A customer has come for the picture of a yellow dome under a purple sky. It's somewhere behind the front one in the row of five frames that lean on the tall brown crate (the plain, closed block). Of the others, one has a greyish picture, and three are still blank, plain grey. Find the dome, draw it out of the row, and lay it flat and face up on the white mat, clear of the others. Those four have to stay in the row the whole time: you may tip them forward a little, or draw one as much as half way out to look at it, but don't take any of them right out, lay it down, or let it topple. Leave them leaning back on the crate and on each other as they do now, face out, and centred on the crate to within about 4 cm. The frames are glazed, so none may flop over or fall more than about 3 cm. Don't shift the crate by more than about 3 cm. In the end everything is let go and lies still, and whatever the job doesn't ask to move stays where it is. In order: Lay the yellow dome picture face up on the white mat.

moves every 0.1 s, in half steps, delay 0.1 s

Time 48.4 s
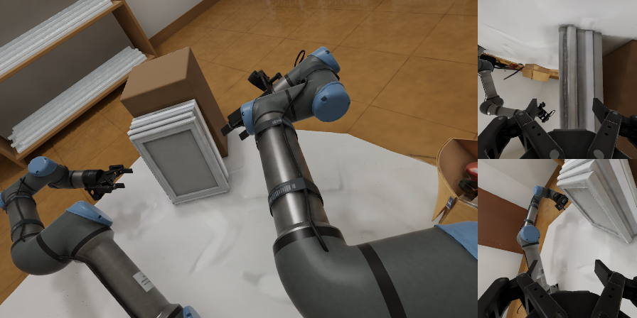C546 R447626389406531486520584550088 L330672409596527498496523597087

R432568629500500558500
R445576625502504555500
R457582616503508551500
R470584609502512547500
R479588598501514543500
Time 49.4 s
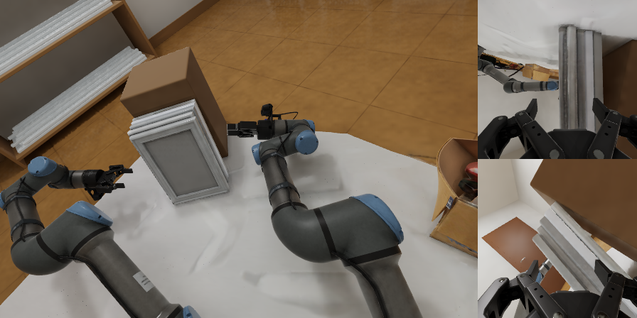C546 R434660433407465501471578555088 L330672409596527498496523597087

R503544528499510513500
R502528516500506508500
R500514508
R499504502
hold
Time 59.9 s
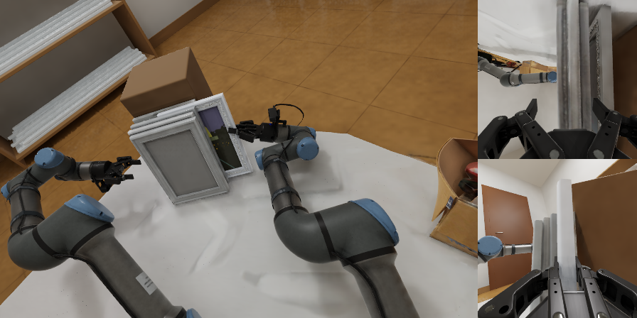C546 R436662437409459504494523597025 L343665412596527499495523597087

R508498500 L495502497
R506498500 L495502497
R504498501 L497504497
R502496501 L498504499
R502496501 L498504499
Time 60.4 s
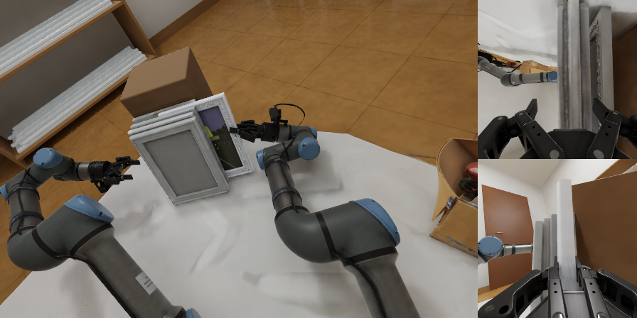C546 R437661437409459504494523597025 L342665412596527499495523597087

R502496501
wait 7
R513500501
R525500500
R533500500
R531504500
R531502500
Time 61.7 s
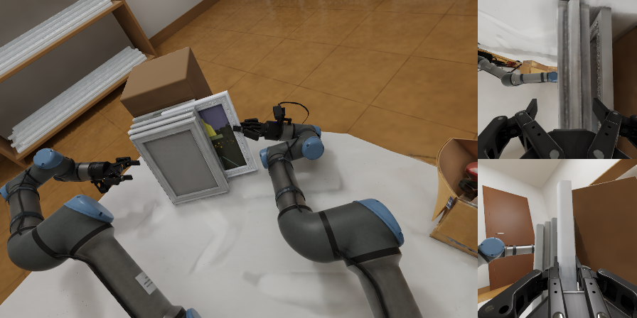C546 R442661437409459504494523597025 L342665411596527499495523597087

R533504500
R533504500
R533506500
R529506501
R531504500
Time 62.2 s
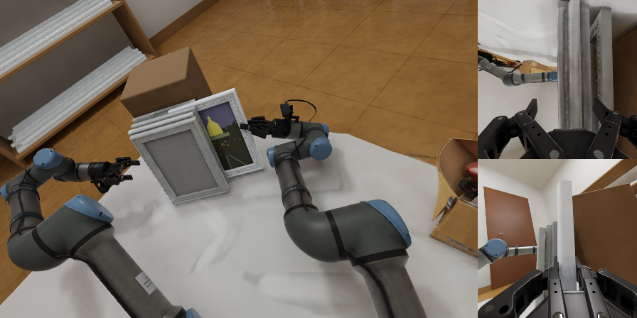C546 R450661437409459504494523597025 L342665411596527499495523597087

R531504500
R535504499
R533504500500502500490
R531504498
R530504497
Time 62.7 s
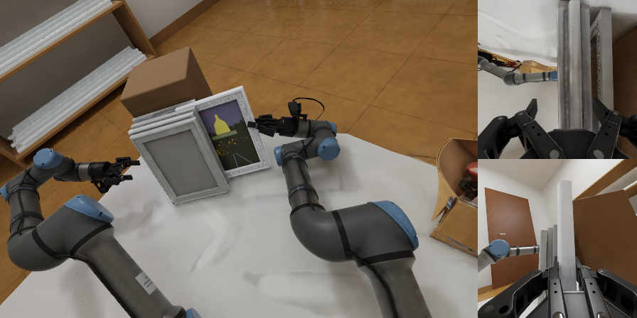C546 R457662437409459505495523597025 L342665411596527499495523597087

R532498494500504500490
R533498494
R533496494502506500490
R532496494
R529498491500504500490
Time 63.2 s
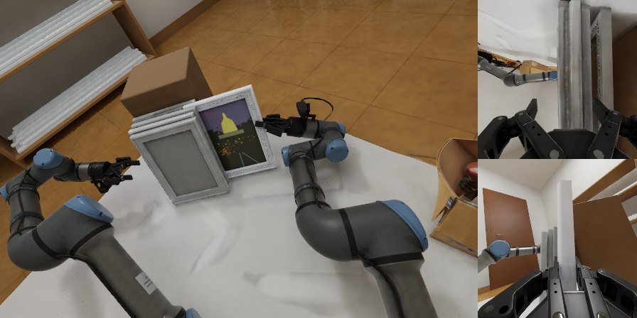C546 R464661436409459508498523597025 L342665411596527499495523597087

R530498488500504500490
R532498488500506500490
R532498490502508500490
R529496491500506500490
R528496489500508500490
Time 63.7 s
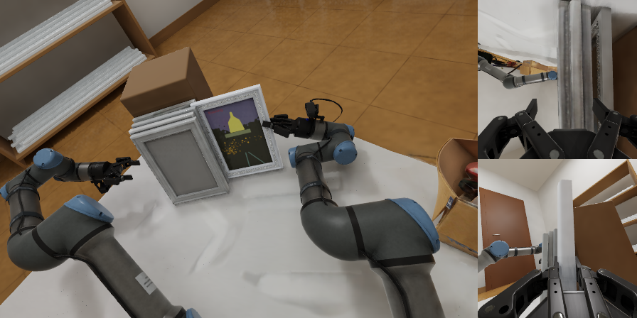C546 R471662434410459512502523597025 L342665411596527499495523597087

R529498484500508500490
R529498484502508500490
R529498484500508500490
R527496485500506500490
R526498481500510498490
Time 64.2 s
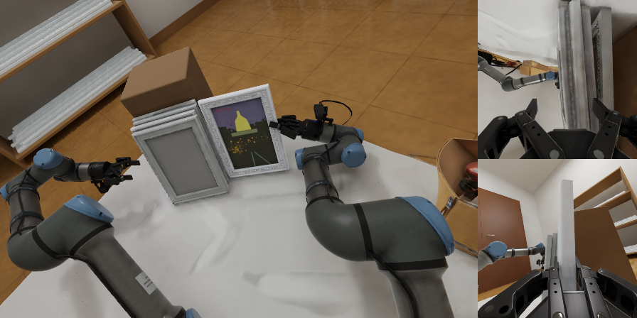C546 R477662431411459517508523597025 L342665411596527499495523597087

R523496478500510498490
R520498474500512498490
R520498474500510498490
R519498479500510498490
R517498477500512498490
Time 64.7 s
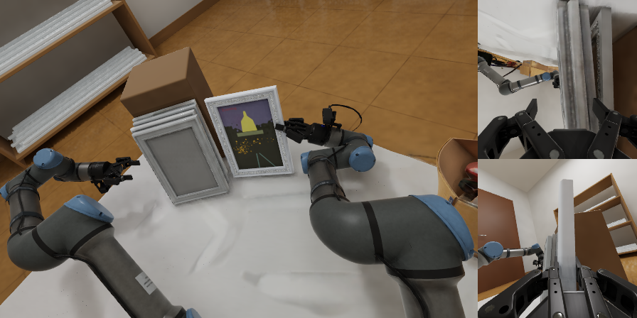C546 R483662426412460525516524596025 L342665411596527499495523597087

R516498473500512500490
R515498469500512500490
R515498469500512500490
R513498472500512498490
R513498472500512500490
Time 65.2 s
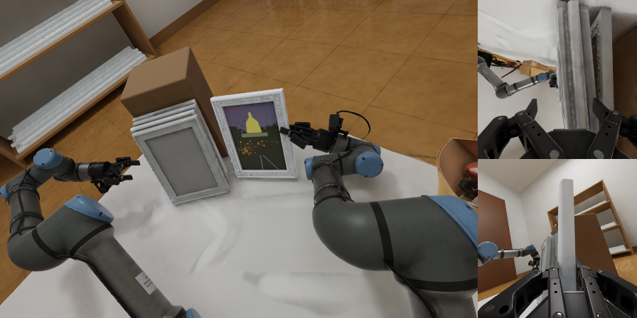C546 R486662420414461533525524594025 L342665411596527499495523597087

R513498470500512500490
R511498468498514500490
R511498468498514500490
R511498470498512500490
R511500470500512500490
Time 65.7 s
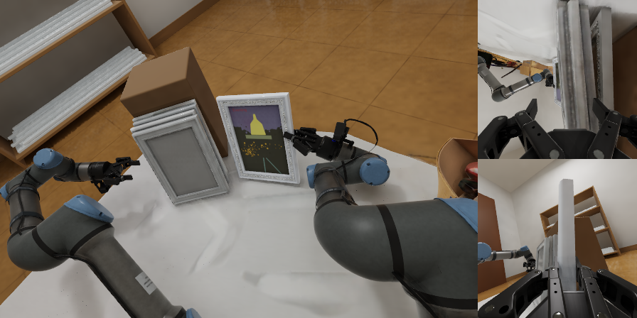C546 R489662413418461542534525590025 L342665411596527499495523597087

R511498470498512500490
R511500468498514500490
R513498468496514501490
R511500470498514500490
R509500471496514501490
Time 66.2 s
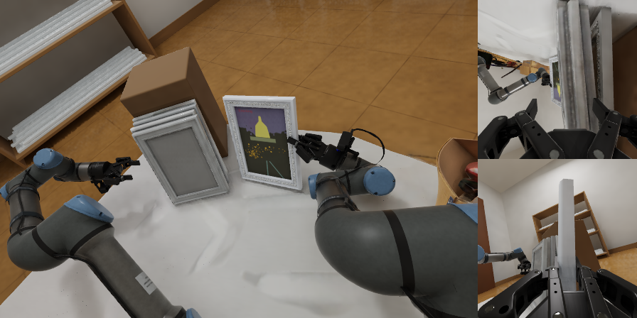C546 R492662407423461551544527586025 L342665411596527499495523597087

R509500469496514501490
R506500466496514501490
R506500466497514503490
R505502470497514503490
R505500470495514503490
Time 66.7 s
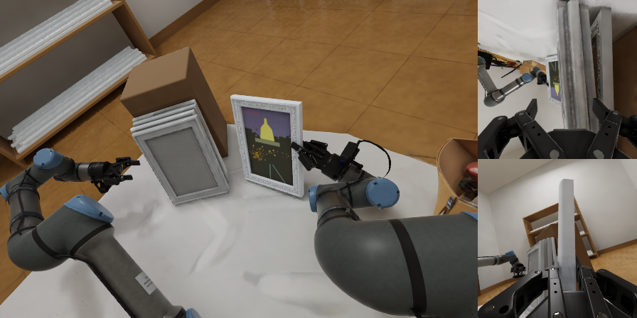C546 R494662400431462561553531579025 L342665411596527499495523597087

R507500469495516503490
R506502466495516503490
R506502467495516503490
R503502472495514503490
R505502472493514504490
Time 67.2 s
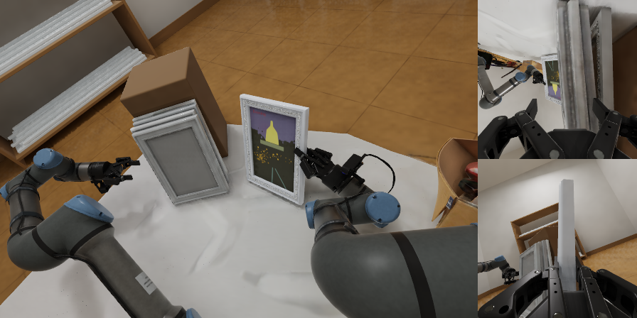C546 R496662394440463571561536571025 L342665411596527499495523597087

R505504470491516506490
R506504467489518507490
R505504470491518506490
R507506469489518507490
R506508467490518509490
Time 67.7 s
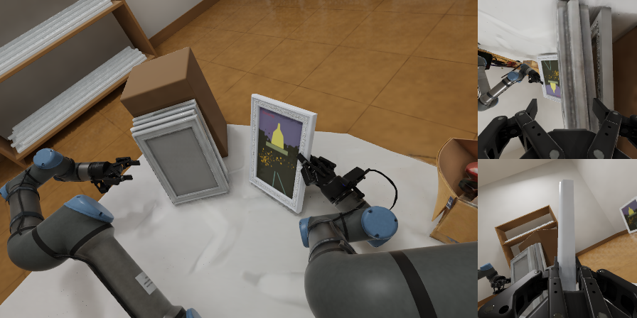C546 R498664387452465581568543559025 L342665411596527499495523597087

R508508467488520511490
R504506476492514508490
R507508478488516511490
R509512477487518514490
R510514475486520516490
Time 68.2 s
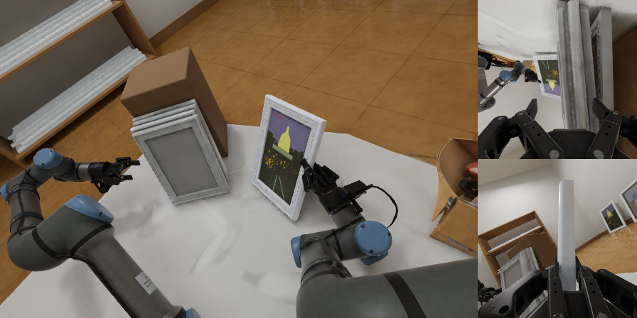C546 R501666382468470590571555544025 L342665411596527499495523597087

R511514479486518516490
R511518479484518518490
R510516481486516516490
R510520483486516518490
R511522487486516520490
